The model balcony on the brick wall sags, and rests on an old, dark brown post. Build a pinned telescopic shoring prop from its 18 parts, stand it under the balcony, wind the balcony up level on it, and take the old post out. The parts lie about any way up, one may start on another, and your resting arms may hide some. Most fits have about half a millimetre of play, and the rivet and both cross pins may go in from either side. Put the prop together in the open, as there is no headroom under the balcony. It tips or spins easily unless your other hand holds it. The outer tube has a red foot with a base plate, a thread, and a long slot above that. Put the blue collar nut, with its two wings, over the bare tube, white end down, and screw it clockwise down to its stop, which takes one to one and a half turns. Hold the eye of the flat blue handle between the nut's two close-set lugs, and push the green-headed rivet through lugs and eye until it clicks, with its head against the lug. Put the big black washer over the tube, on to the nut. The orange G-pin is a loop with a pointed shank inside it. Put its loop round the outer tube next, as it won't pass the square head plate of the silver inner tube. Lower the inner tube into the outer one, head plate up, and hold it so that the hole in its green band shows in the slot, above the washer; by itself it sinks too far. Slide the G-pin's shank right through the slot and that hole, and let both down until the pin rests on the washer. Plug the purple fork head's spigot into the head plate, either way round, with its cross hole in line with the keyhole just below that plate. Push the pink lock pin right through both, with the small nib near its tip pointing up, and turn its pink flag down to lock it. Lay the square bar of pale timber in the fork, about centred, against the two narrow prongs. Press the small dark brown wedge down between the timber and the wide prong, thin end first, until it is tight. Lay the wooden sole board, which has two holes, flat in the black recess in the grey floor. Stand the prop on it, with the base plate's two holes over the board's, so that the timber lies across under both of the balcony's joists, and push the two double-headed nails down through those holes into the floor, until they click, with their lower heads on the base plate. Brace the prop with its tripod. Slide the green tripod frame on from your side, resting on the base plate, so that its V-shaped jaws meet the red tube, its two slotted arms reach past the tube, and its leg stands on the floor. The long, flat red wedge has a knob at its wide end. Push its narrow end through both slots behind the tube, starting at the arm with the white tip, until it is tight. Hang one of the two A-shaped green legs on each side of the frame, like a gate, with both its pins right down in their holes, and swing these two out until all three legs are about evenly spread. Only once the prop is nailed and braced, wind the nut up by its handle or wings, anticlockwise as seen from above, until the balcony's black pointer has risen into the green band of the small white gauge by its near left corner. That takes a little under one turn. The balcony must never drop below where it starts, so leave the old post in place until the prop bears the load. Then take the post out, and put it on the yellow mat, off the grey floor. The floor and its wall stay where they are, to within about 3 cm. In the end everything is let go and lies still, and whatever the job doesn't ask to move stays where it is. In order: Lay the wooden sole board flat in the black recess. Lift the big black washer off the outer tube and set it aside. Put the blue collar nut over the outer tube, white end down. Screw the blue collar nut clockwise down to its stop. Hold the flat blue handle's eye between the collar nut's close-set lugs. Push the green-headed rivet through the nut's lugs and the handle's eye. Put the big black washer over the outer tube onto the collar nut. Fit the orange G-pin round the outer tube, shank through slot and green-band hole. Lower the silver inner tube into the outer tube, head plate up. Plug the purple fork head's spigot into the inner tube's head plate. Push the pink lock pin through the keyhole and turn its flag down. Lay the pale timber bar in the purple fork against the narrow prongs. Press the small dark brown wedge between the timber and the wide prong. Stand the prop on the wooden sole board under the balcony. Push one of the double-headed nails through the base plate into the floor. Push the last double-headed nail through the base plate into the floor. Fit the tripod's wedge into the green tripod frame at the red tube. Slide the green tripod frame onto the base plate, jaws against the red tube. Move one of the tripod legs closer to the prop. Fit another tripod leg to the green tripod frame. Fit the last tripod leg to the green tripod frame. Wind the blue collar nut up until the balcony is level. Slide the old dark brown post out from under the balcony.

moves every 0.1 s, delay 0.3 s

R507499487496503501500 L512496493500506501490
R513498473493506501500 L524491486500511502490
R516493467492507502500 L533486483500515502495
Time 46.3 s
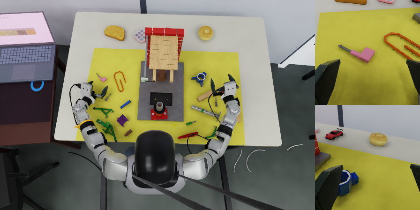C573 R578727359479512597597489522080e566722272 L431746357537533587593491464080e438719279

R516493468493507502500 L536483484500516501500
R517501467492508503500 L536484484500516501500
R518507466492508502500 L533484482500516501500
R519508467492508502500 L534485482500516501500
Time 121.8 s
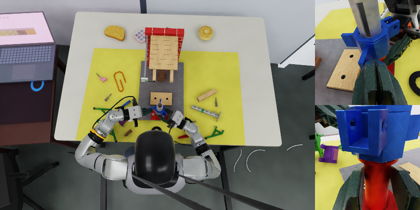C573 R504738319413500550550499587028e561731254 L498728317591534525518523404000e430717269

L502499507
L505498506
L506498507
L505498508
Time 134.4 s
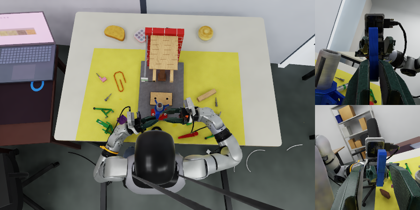C573 R509703304401487495491533594031e577710267 L504710303588461525512466407010e444733250

L500496498
L500497498
hold
hold
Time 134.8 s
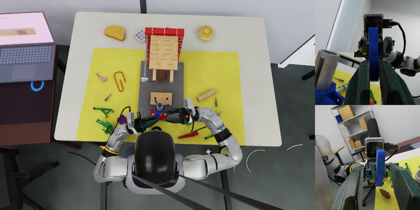C573 R509703304401487495491533594031e577710267 L504709303588460525512467406010e444733250

hold
hold
hold
R492500500500499499492
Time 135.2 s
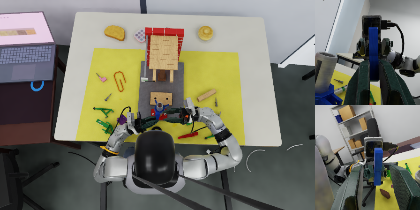C573 R509703304401487495491533594030e577710267 L504709302588459524511468406010e444733250

R485500501500499498492
R484501499
R485502497499498498500
R487502497
R488501498
R489502498499498499500
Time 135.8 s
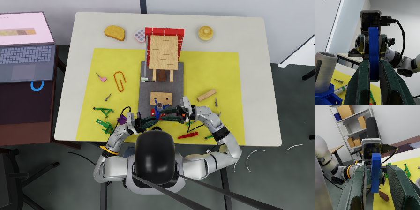C573 R505702305401490495492532594023e576710269 L504709302588459525511468406010e444733250

R491501498
R491501497
R491501496
R491500496
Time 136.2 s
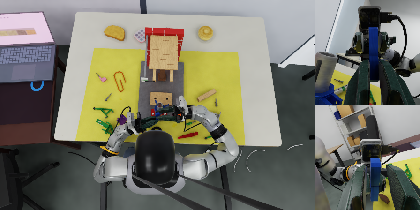C573 R501702305401491494491533594023e574711272 L504709302588459525511468406010e444733250

R494500496
R496500497
R497500497
R497500497
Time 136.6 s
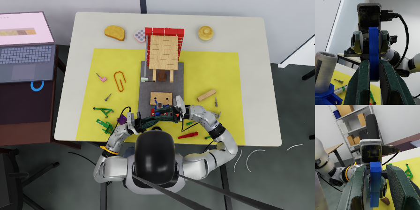C573 R499702305401492494492533594023e574712273 L504709302588459525511468406010e444733250

R498500497
R498500497
R499500498
hold
R499500499500499500477
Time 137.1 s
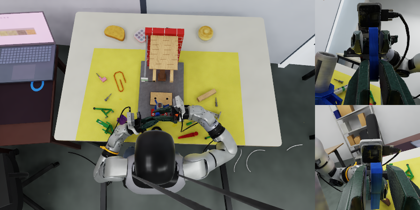C573 R499702305401492494491533594023e573712273 L504709302588459525511468406010e444733250

R499500499501499500477
R500500500500500500490
R500501500500500500491
R500501500500500500491
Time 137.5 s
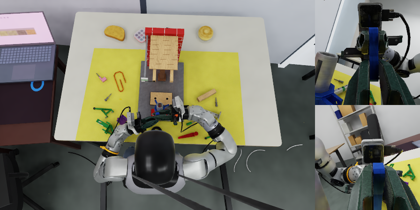C573 R498702304401491493490533594010e573712273 L504709302588459525512468406010e444733250

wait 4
L501500500499500500514
L500500500499500500510
L500500500500500500506
hold
hold
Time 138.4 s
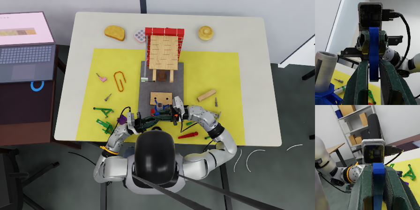C573 R498702304401491492490533594010e573712273 L504709302588460525511468406015e444733250

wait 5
R515499502
R529499503
R534497503
R523495502
R502477500
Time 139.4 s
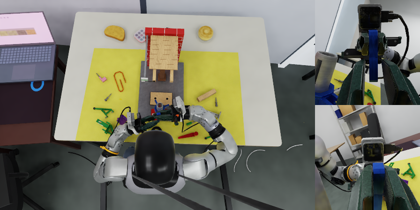C573 R501703304401492492490534594010e574711272 L504709302588460525511468406019e444733250

R487460499
R487467496
R494486496
R499498498
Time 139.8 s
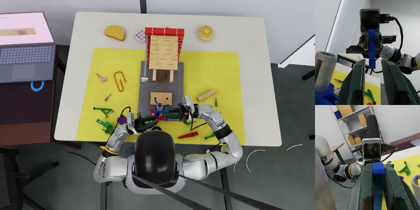C573 R507699306401492493491533594010e577707270 L504709302588460525511468406019e444733250

hold
hold
hold
hold
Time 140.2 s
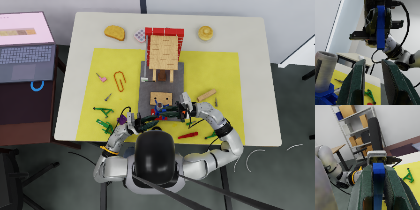C573 R505693305401491493490533594010e576705273 L504709302588460525511468406019e444733250

L491504498500500500519
L481508495500500501519
L484508495502501507511
L493505495504502513500
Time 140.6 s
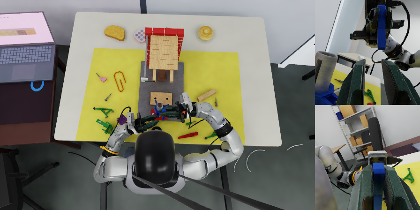C573 R504693305401491492490533594010e577705273 L504709302588460524511468406023e443732250

R508503508501503493491 L505503496505503518500
R516505515502506486491 L512502498506503520500
R522506520502508481491 L516502499506503521500
R524507522502509481491 L516504499505503522500
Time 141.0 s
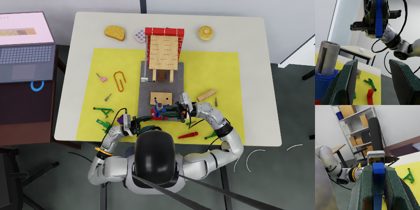C573 R505693305401492492490533594010e577704273 L500712300593469522512471405038e439729249

R525508522502509481491 L516505498504503522500
R525509523501510481491 L516505498504502522500
R525510523501510480491 L516505498504502521500
R526511523500510480491 L515506497504503522500
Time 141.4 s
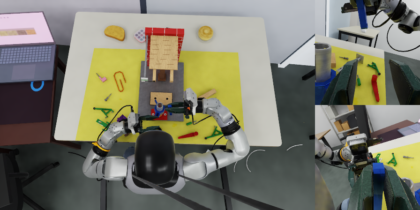C573 R511694311401514501505530595010e578696272 L505712300599493516514482403038e434725257

R526512523500510480491 L515508498503503522500
R527512523500511479491 L514509498503502522500
R528512523500511479491 L514511499502502522500
R529512523500511479491 L513512499502502523500
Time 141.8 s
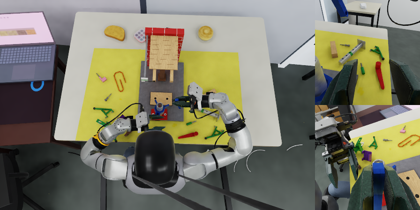C573 R519696318408537511521523595010e578689273 L511713299598517512513495401038e434720271

R530512523500511479491 L513515501502501524500
R529512523500511479491 L512517503503500524500
R529512523500511479491 L512518504503500524500e530469531
R529512523501511479491 L512518506504499523500e530466526
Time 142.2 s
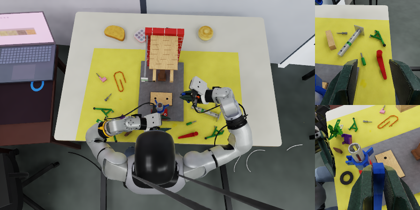C573 R527698325421557522535513593010e577685276 L518714298591541509508504400038e440712287

R520510515500508486491 L513520506504499523500
R511507508499504493491 L515522505503499522500
R505504503 L515524508504499523500
R502501503 L515525510505499522500e540473507
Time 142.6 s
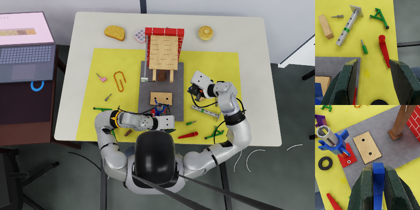C573 R535701331437572530546503589010e575682279 L523719298578562510503513401038e450703298

R501500503 L516527512506498522500e542475502
R502500503 L518528513506496521500
R501500502 L519528513503492517500
R500499501 L515524517502489511500
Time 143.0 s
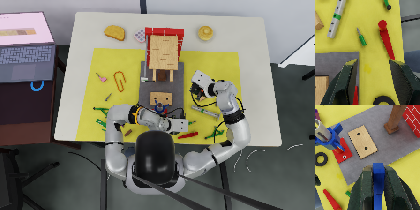C573 R537703332442576531548501588010e574681280 L529728298556582513494519402038e467694302

R500499501 L512519518501488507500
L511511515501491504500
L509508513498488498500
L508506512496485493500
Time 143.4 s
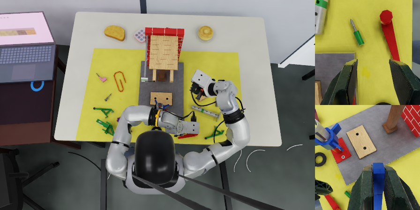C573 R538702333443576531549500587010e574681280 L535739299537592515495519402038e481691300

L507503509496487493500
L507500507495487492500
L506500507495487491500
L506500506494487490500
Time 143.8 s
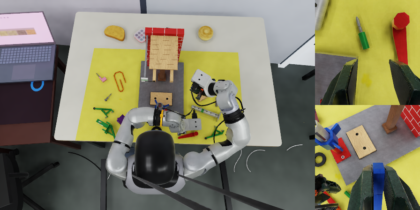C573 R538702333443576531549500587010e574681280 L537745302535592517508515401038e483695299

L507499506495488490500e493522497
L508498505494488489500e494525495
L506497509496488491500
L505494509500493494500
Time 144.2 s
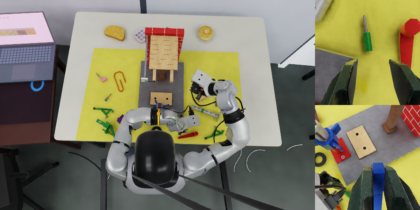C573 R538702333443576531549501587010e574681280 L538748303540590516523507403038e480700299

L504493507502496496500
L504493506502498497500
L504493505
L503494505
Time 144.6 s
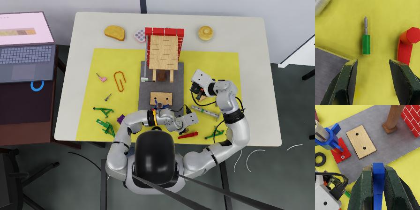C573 R538702333443576531549501587010e574681280 L538749303545588515533499406038e478707298

L503494505
L502495504
L501497503
L501498501
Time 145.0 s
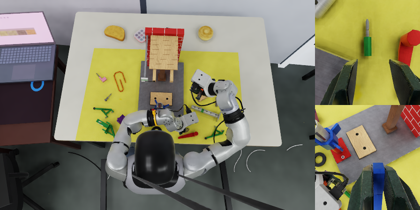C573 R538702333443576531549501587010e574681280 L539749303546588516534499406038e478707298

hold
hold
hold
hold
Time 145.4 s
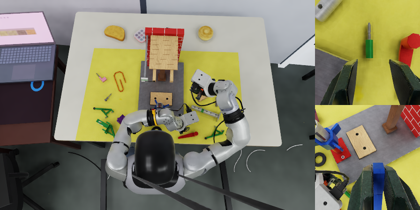C573 R538702333443576531549500587010e574681280 L539747304547587517535499406038e478707298

L503507502500500501486
L506512504500500501486
L506516506501499501492
L506514505
L504511504
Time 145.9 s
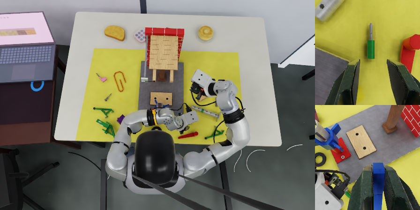C573 R538702333443576531549500587010e574681280 L539748305546587517535499406032e478707298

L503510502
L503509502
L503509501
L503509501
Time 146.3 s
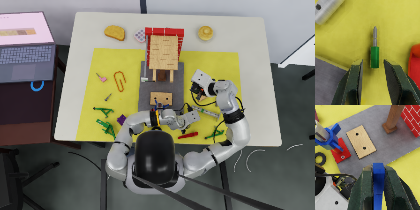C573 R538702333443576531549500587010e574681280 L542752307546587518536500407025e481707297

L503508501
L502506500
L500504500
L498504500
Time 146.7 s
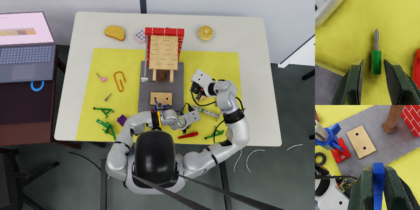C573 R538702333443576531549500587010e574681280 L543755307546587518536500407025e482707296

L498504499
L498504499
L498504499
L498503499
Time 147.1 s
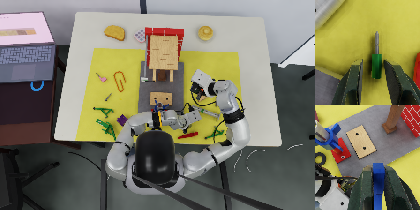C573 R538702333443576531549500587010e574681280 L544755308546587518537500407025e482707296

L498503499
L498503499
L498503499
L498503499
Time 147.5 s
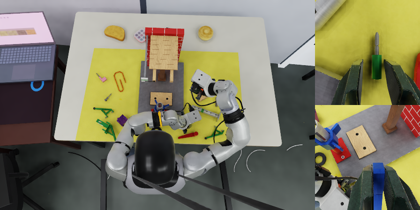C573 R538702333443576531549500587010e574681280 L544755308547587518536500407025e482707296

L498503499
L497503499
L498503499499500501476
L498503499499500501476
L498503498499500501490
L498503498499500501491
L498503498499500501491
L498503498499500501491
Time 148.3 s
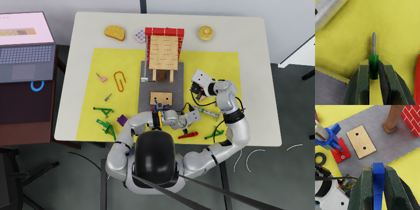C573 R538702333443576531549500587010e574681280 L544755308547586519537501407010e482707296

L498503498
L498503498
L498503498
L498503498
L498503498
L498503498
L498503498
L498503498
L498503498
L498503498
L498503498
L498503498
L498503498
L499489497499499500491
L500476495499499498491
L505471493496495491491
L511471494495491484491
L512473496494488480491
L512470498495487479491
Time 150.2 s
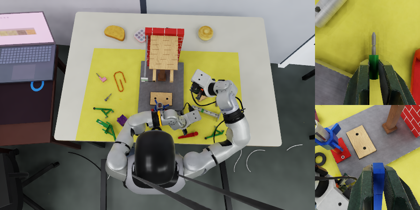C573 R538702333443576531549500587010e574681280 L543752307546587519538500407010e482707296

L506462502501494483491
L501455504507500488491e493500502
L497452505510505491491e496494504
L491454506513508495491
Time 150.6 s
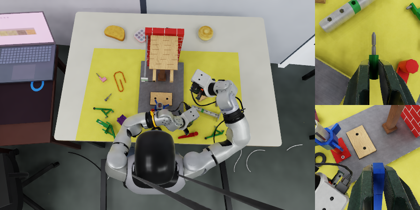C573 R538702333443576531549500587010e574681280 L545745307558578522549488414010e477711296

L487456505515511498491
L491468502511509499491
L487476499511510499491
L483478499513512499491
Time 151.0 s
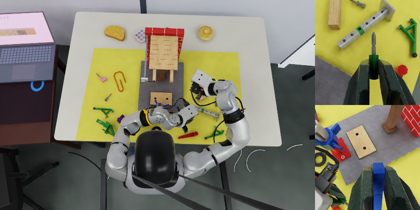C573 R538702333443576531549500587010e574681280 L543731310565570528543496410010e474710297

L477478498518514499491
L477481497519515499491
L475485496519515498491
L474487496519515498491e459489497
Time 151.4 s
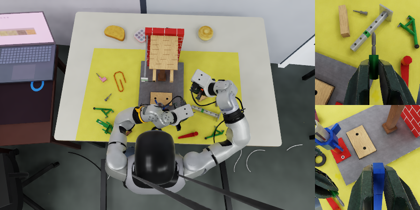C573 R538702333443576531549500587010e574681280 L536723310568567530531510406010e468705300

L474489496520515498491e454487493
L476491493520516498491
L478492490519517497491
L477492491520517497491
